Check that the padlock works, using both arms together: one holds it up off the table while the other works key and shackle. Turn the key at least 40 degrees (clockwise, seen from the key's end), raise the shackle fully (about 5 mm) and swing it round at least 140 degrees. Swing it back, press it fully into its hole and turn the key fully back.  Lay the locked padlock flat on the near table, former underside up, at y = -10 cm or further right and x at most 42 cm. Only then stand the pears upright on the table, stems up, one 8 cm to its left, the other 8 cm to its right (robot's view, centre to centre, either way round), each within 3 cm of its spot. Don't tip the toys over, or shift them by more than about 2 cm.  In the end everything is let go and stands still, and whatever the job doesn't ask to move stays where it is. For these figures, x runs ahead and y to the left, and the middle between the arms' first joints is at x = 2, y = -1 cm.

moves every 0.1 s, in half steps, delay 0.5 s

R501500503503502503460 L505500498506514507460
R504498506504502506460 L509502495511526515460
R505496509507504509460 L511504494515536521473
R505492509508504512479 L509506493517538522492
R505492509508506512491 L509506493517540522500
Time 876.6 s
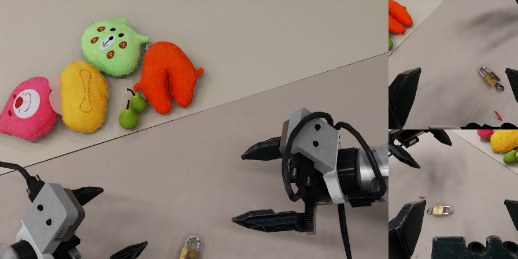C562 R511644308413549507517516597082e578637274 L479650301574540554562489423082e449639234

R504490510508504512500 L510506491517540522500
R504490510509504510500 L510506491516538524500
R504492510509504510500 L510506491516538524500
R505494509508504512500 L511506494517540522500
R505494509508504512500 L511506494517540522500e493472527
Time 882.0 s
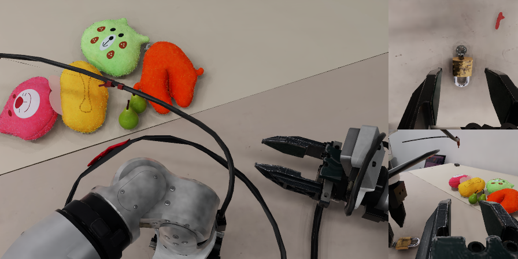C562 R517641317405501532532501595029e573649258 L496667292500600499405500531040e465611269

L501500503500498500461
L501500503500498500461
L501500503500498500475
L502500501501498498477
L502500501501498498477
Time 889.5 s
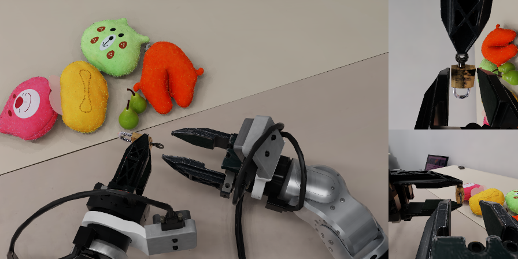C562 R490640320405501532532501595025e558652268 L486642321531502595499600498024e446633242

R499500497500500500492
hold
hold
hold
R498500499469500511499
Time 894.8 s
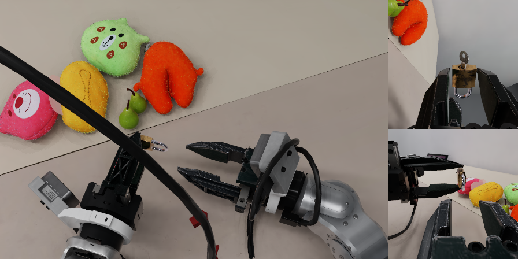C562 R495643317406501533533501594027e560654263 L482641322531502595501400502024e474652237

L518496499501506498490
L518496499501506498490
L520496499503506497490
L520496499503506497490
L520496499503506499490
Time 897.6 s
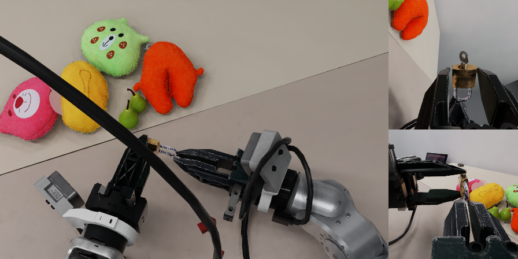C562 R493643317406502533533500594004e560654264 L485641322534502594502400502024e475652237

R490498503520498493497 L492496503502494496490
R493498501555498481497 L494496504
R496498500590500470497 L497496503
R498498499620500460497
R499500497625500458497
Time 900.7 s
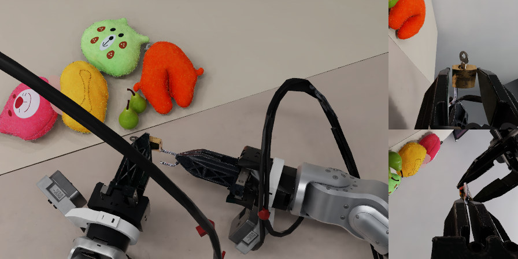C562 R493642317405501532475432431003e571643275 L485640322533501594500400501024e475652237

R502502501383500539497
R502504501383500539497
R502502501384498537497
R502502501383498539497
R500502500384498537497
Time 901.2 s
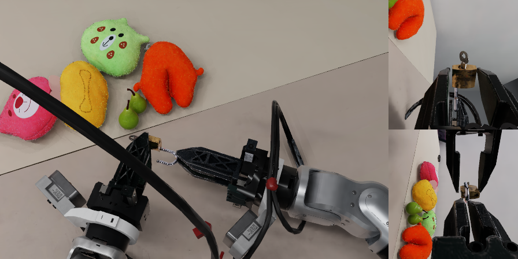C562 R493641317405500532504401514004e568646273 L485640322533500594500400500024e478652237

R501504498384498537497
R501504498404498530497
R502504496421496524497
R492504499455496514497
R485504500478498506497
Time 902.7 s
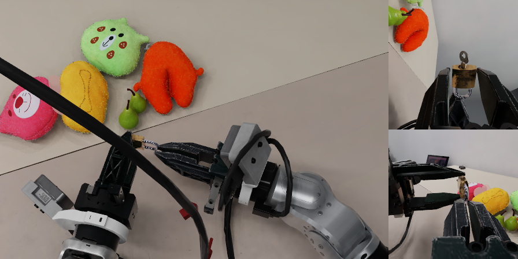C562 R486642319405500532532501595004e559651269 L479641323525501597499400502024e477652237

R493500497498498499517 L530496495502512501490
R489500489500492500500 L519496497503508499490
R490498487500492500500 L518496499503508499490
R490498487500492500500 L518496499502508501490
R490498487500492500500 L518496499500508500490
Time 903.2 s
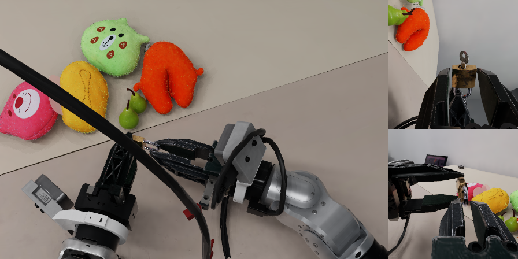C562 R486643321406501534534501594016e558651270 L481641322528502596500400502024e477652237

R507498483500492500500 L518496499500508500490
R520498478500492500500 L518496499502508501490
R527496476 L516496498503506499490
R521492480 L511496500
R516494483 L511498500
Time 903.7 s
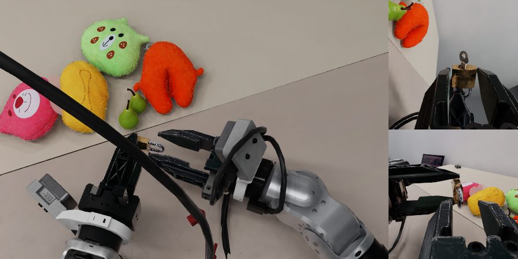C562 R486643321406501535535501594026e559651270 L481641322529502596500400502024e477652237

R510496485 L511498500
R507496488484496507500 L511498500514504540490
R503494488469496513500 L511498500528504580490
R500496489457494515500 L511498500537504612490
R498498488453494515500 L513498499540504615490
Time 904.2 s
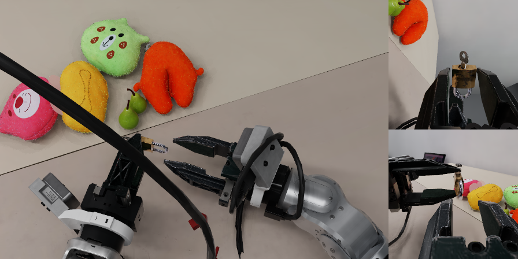C562 R492643319406502534534500594026e562651267 L483640322531501595500400501024e476652237

R498498488453494515500 L511498500539502617490
R498494488454494518500 L508498501539502617490
R498494488454494518500 L506494502541502618490
R498494488456494519500 L506496502541502618490
R496494488456492519500 L504496502541502616490
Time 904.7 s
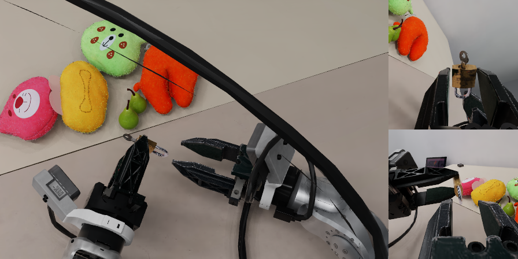C562 R494643319406502535535521591026e563652266 L484640322532502595551416484024e471651236

R496492488456492519500 L504496502541500616490
R496492488454492518500 L502496501543500617490
R497494486454492518500 L499498502543500619490
R497494486456492519500 L495498502543498619490
R497494486455492521500 L494500504541496616490e474476511
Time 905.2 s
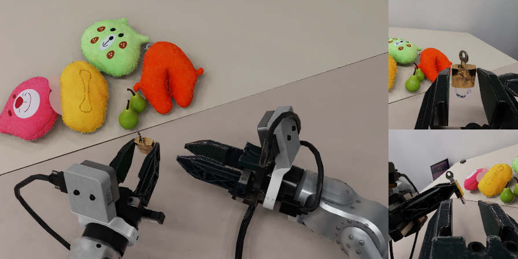C562 R495643318407502535531553579026e561653266 L486641321533503594594491468024e461648236

R495492485471492514500 L492500503541496616490e478476511
R493492486485492509500 L490496504543496617490
R491492485498492506500 L485496505537494599490
R490492487500494506500 L489492506531496577490
R490492487500494506500 L489492506519496544490
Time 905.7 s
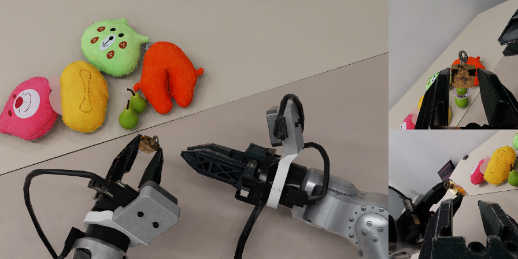C562 R496643318406503535524579556026e558653266 L487642321534503594562574475024e453642237

R490492487500494504500 L486490507513496522490
R492492488500492504500 L484490507506494507490
R492492488500492504500 L482488508505494504490
R490492487500492504500 L482488508506494502490
R491492485500492504500 L484488508506494502490
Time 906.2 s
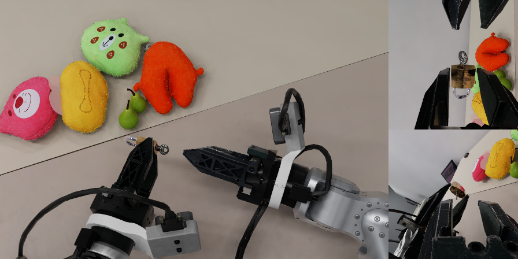C562 R496642318406503535522583551026e557653266 L488643321534503594503600495024e449638239

R491492485500492504500 L484488508506494502490
R491492485500492504500 L484488508506494502490
R490492487500492504500 L484488508506494502490
R490492487500492504500 L484488508506494502490
R492492488500494504500 L484488508506494502490
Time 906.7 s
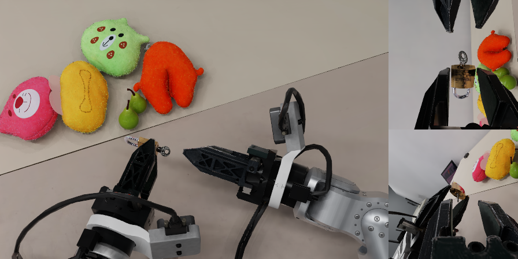C562 R496643318406503535522583551026e557653266 L488643320534504594500600496024e449637239

R493496491 L484488508506494502490
R493496491 L484488508506494502490
R493496491 L486488507504494502490
R493496491 L489492506
R493496491 L494494504
R493496491 L497496501
R493496491 L497498501
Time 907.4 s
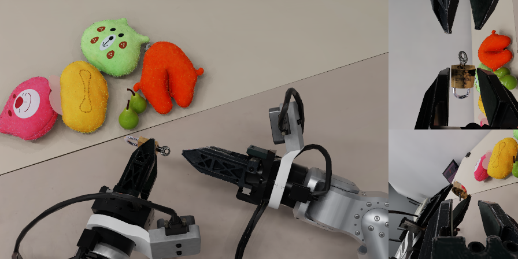C562 R495642318406502534521583551026e557653266 L487643321533503594500600497024e449637239

R493496491
R495496491
R496498494
R497498497
hold
hold
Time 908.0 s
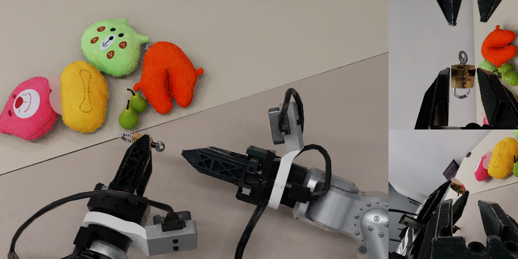C562 R495642317406502533520583551026e557653266 L486642321532502595500600498024e449637239

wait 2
R476496505500500500493
R455490514500500500493
R454496518
R465506516
R483510510500502496481
R493506508501502498481
R498504504501502498492
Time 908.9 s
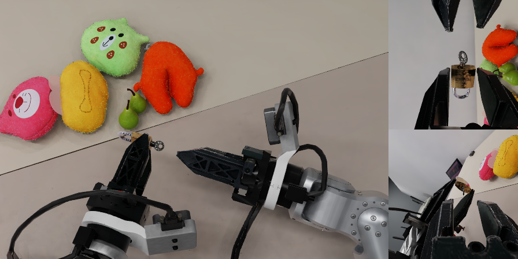C562 R491640317405500531517584552020e555653267 L486642321531502595500600498024e449637239

hold
hold
hold
R500498500532500489499
R500498500565500479499
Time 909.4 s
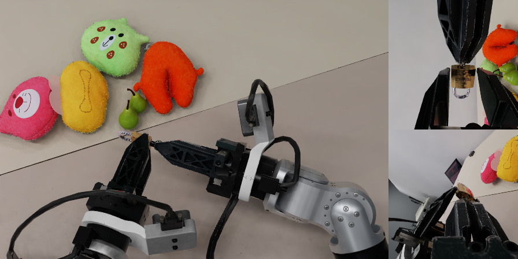C562 R487641319405502532519584552002e551653269 L486641321531502595499600498024e449637239

R500498500589500471499
R500498500594500469499
R500498500595500467499
R500498500595500467499
R500498500580500474499
R500498500565500479499
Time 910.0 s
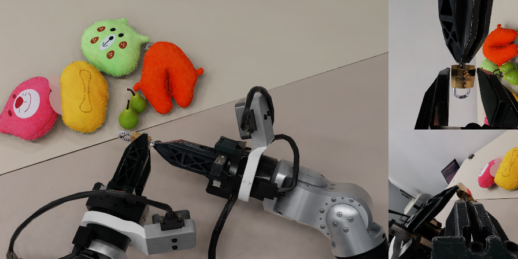C562 R487641319405501532526563573002e554652270 L486641321531502595500600498024e449637239

R500498500537500489499
R500498500517500494499
R500498500505500498525
R500498500503500499525
R503496503502500501518
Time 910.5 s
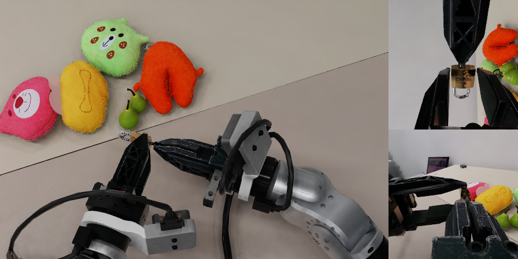C562 R487641320405502533533504594002e559651271 L485641321531502595500600498024e449637239

R504498506
R506498507
R505500509
R505500509
R527500502503504499505
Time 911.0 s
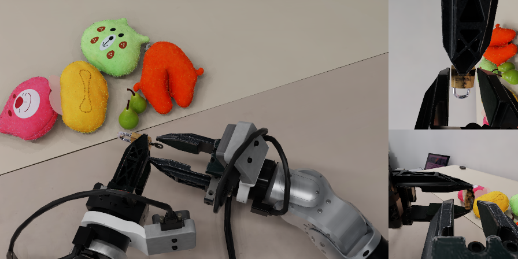C562 R486640319405501531531497595025e560650271 L486642321531503595499600497024e449637239

R548498494503504499505
R551496491516496498513 L505502489494514493490
R539490494530488499510 L511504479490528487490
R532494496540484497506 L514506471485538483490
R531504498541486495500 L515502469484540481490
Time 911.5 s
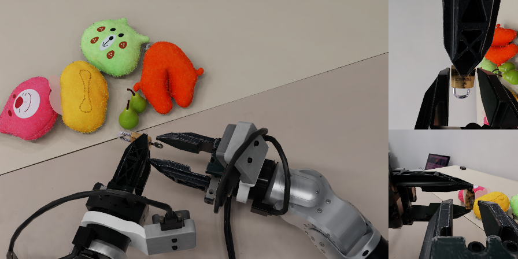C562 R487641318405502531531497595027e561650271 L486642321531502595499600498024e448637239

R530506495541484495500 L515500469484542481490
R528508494541484495500 L515500467484542481490
R528508494542484493500 L513502468484540481490
R526508493543484494500 L514506467482540480490
R525510493543484494500 L512506466482540480490
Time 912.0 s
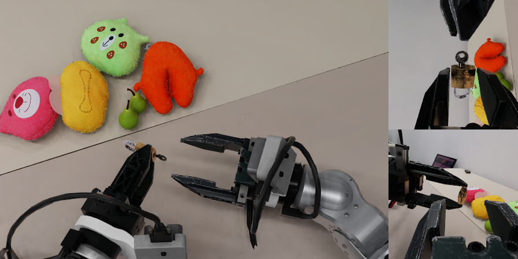C562 R494640315402498521521478595040e566649269 L488643317548507587505599490024e446634238

R523512492542484493500 L510506465482540482490
R518512492542484493500 L511506463482540480490
R516512492542484493500 L510504465480540479490
R512512492541484495500 L510504465480540479490
R508514490541484495500 L507504466482540482490
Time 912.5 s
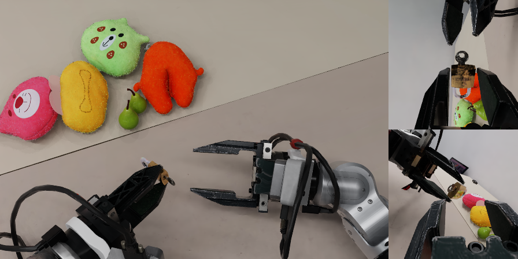C562 R498642312400497505506451587040e566648271 L491644310573507568513596475024e444630240

R506512496526490495500 L501502477487526488490
R502512494526490495500 L492500488494510493490
R499512493530488495500 L490498498
R493510495528488494500 L493496501
R491512496519492495500 L494496504
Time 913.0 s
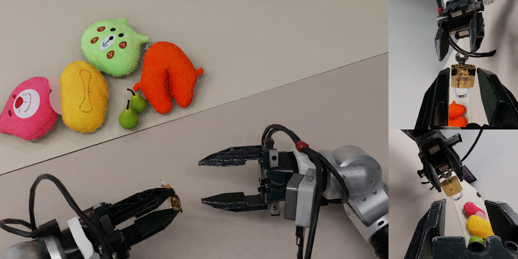C562 R500643309401501490493427568040e564646275 L495645302591503541516589458024e447629247

R490510498512496496500 L495496502
R490508498512496498500 L494496504
R489506500512498498500 L497496503
R492504503510498497500 L497496503
R498502506 L497496503
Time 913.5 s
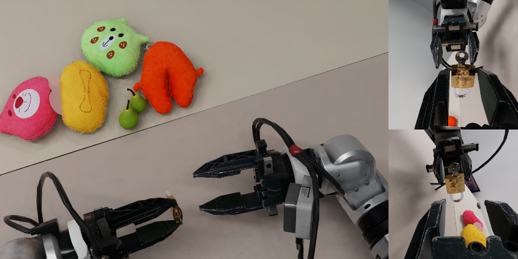C562 R498645306402506481485416551040e560645279 L495646300593502536516588455024e450629251

R503500508 L496496505
R504502506 L494496504
R504500506 L494496504
R504500506 L497496503
R503500508 L497496503
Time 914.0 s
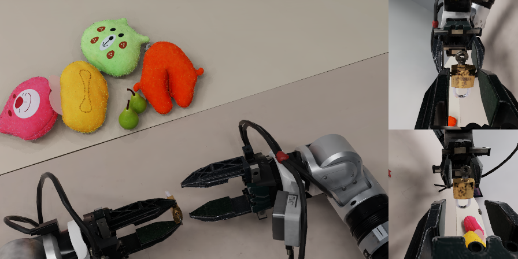C562 R495645305403509477482412544040e557645280 L495646300593502536516588455024e450629251

R503502508 L497496503
R503502508 L497496503
R503500508 L497496503
R504500506 L497498503
R503500508 L497498503
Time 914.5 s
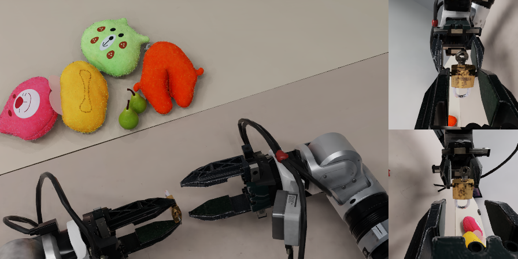C562 R495645305403509477482412544040e557645281 L494646300593502536516588455024e450629251

R503500508 L497498503
R503500508 L497498503
R504500506 L497498503
R504498506 L497498503
R504498506 L497496503
R503500508 L497496501
R503502508 L499496502
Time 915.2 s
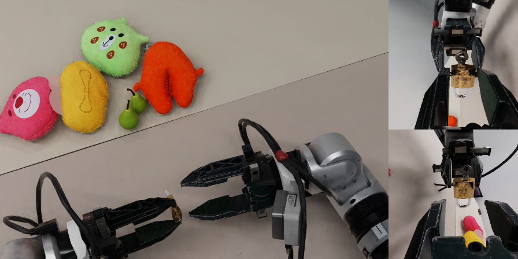C562 R495646305403509477481412544040e557645281 L494646301593502536516588455024e450629251

R503502508 L499496502
R504500506 L497498503
R504500506 L497498503
R496500505 L497498503
R488500502 L497498503
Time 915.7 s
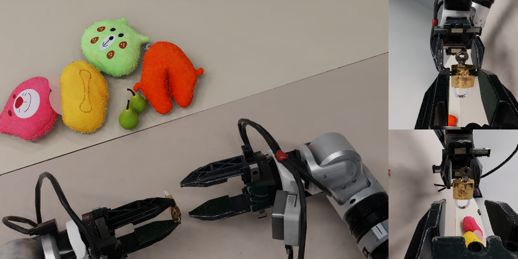C562 R495646305403509477481412544040e557645281 L494646300593502536516588455024e450629251

R485500500 L499496502
R488500502 L499496502
R492502503 L499496502
R491502505 L497498503
R490500504 L497498503
R493500506 L497498503
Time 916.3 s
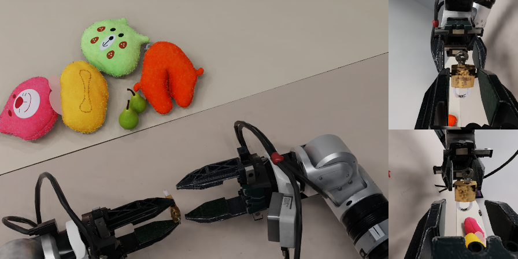C562 R493646304403509477481412544040e556645280 L494646301593502537516588455024e450629251

R499498508500504500460 L497498503
R503500510500504500460 L497496503
R503500508500504500474 L497496503
R503500508500504500477 L498496504
R503500508500504500477 L498496504
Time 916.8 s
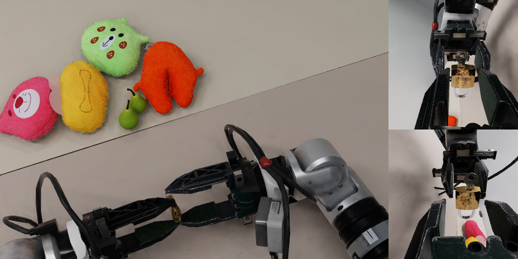C562 R490646303403509477481412544040e555646280 L494646301593502537516588455024e450629251

R503498508500504500477 L498496504
R503498508 L498496504
R503500508 L498496504
R503500508 L498496504
R503500508 L498496504
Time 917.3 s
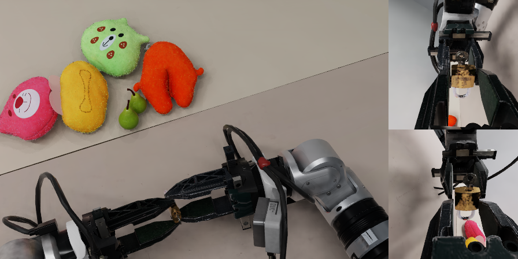C562 R490646303403509477481412544024e555646280 L494646300593502536516588455024e450629251

R503500508 L498496504
R503500508 L498496504
R503500508 L497498503
R501500507
R502500505 L497496501
R502498505 L497496501
